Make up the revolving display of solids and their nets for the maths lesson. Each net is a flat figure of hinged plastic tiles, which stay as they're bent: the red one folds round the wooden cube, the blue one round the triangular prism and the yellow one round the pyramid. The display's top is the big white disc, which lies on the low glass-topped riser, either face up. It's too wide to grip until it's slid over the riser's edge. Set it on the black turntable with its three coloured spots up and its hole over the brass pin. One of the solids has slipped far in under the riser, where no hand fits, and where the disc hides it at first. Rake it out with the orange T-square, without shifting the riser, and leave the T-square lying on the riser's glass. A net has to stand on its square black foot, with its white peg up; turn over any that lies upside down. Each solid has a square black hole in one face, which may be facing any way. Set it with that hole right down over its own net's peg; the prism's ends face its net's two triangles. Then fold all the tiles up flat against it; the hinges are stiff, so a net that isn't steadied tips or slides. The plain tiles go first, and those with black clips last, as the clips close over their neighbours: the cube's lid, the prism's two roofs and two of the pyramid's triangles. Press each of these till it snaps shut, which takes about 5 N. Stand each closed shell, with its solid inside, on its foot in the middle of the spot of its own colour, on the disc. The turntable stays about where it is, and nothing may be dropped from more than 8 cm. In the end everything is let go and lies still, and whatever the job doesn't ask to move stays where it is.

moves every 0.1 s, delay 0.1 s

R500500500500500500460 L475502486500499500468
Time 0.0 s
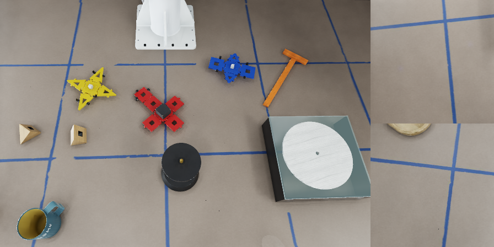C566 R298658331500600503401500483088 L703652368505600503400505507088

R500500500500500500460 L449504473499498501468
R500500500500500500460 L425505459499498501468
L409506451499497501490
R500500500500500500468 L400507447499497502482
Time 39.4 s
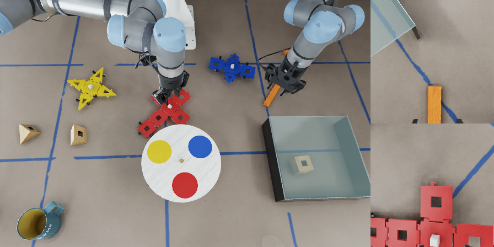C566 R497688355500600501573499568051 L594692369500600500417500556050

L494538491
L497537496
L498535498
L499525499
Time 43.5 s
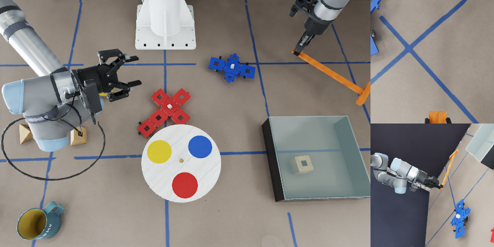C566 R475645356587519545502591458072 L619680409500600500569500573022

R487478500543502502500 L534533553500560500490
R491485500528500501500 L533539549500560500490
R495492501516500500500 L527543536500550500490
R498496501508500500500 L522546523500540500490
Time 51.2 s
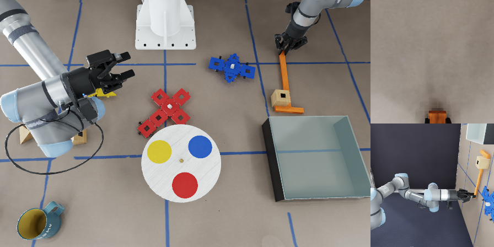C566 R471639356588500547500600500072 L617704427500600500600500494022

L506457493
L503440495
L502429497
L496437480500495500490
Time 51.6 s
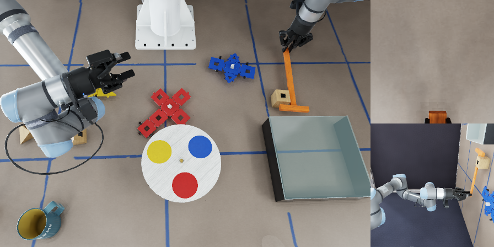C566 R471639356588500547500600500072 L618696425500600500600500494022

L490448462500490500490
L483464438500483500490
L477477420500478500490
L472486407500475500490
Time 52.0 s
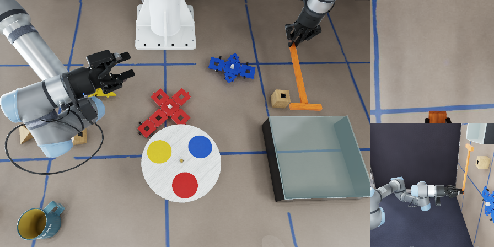C566 R471639356588500547500600500072 L616683417500600500600500501022

L470491399500473500490
L471494395500472500490
L470494393500471500490
L470495392500471500490
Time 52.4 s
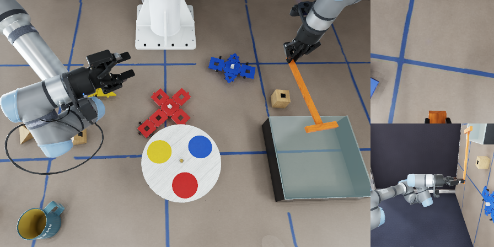C566 R471639356588500547500600500072 L609681394500600500597500523022

L470495392500471500490
L470495392500471500490
L470495392500471500490
L470495392500471500490
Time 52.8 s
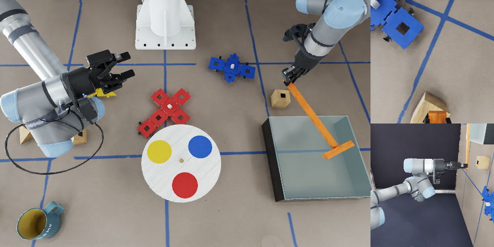C566 R471639356588500547500600500072 L602680369500600500589500545022

L470495393500471500490
L475504410500476500490
L479513428500481500490
L486516452500487500490
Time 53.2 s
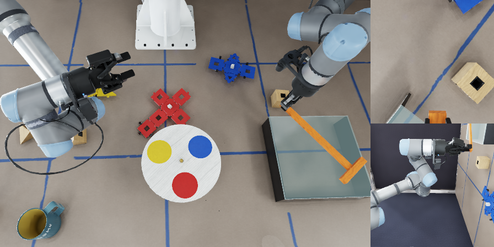C566 R471639356588500547500600500072 L595680344500600500576500565022

L492516471500492501490
L495514484500496501490
L498512492
L499509495
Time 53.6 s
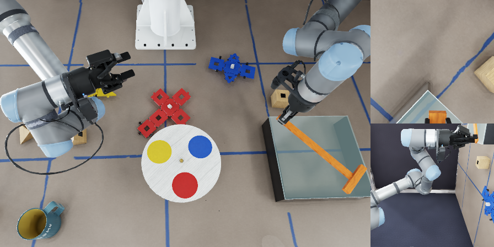C566 R471639356588500547500600500072 L593684336500600500571500571022

L499506498
L498504499
L498502499
L498501499
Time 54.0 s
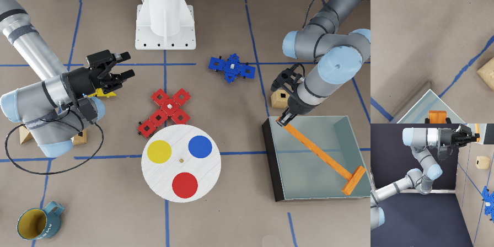C566 R471639356588500547500600500072 L593685335500600500570500571022

hold
hold
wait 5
L501500501500500500538
L501500501500500500538
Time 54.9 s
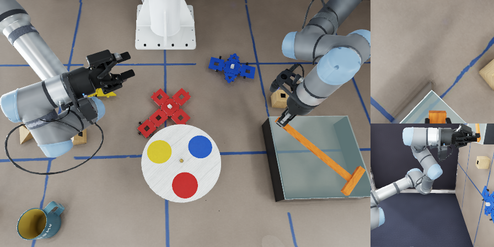C566 R471639356588500547500600500072 L592686335500600500570500571022

L501483501500500500538
L501466502500500500538
L509464516500489499530
L517466531500479499514
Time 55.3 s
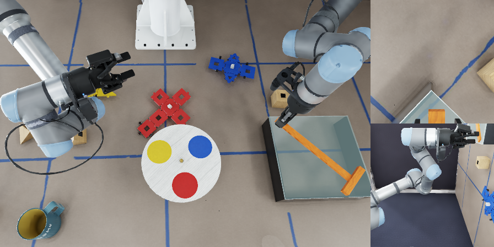C566 R471639356588500547500600500072 L592683335499600500570500571053

L527480552500464499500
L534492568500453500500
L539502580499446500500
L541508587499442500500
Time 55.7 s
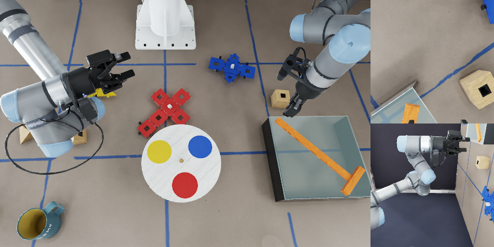C566 R471639356588500547500600500072 L598677346500600500550500587060

L532507568499455500500
L522504547500468500500
L512502526500482500500
L506500512500491500500
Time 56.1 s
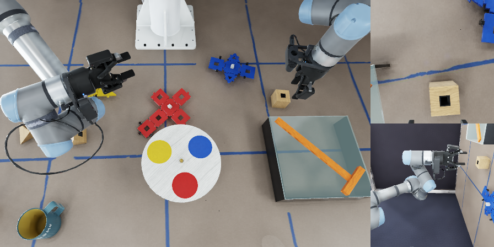C566 R471639356588500547500600500072 L606679363500600500513500599060

L503500505500496500500
L502500502
hold
hold
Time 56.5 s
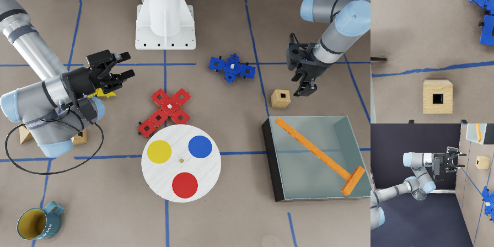C566 R471639356588500547500600500072 L607679365500600500507500600060

hold
hold
hold
L493519501500502500513
L486539504500503500513
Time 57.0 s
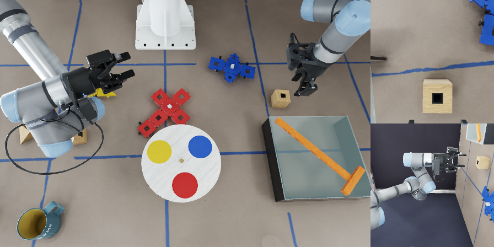C566 R471639356588500547500600500072 L607679365500600500507500600060

L486555504500503500513
L487565504500503500513
L491558503
L495548502
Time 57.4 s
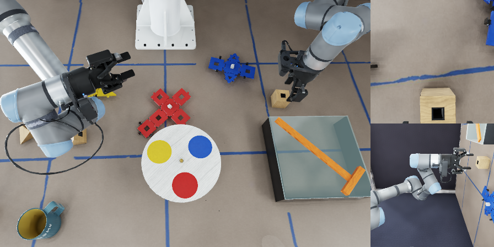C566 R471639356588500547500600500072 L604690366500600500510500600073

L497533502
L499520501
L500511501
L500506501
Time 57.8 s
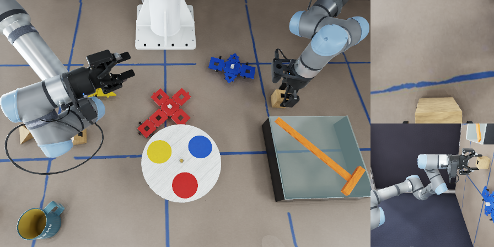C566 R471639356588500547500600500072 L603699366500600500511500599073

L500503500
L500502500
hold
hold
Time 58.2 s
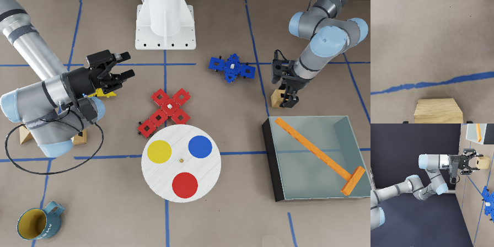C566 R471639356588500547500600500072 L603700367500600500511500599073

hold
hold
L500500500500500500460
L500499500500500500460
L500499500500500500460
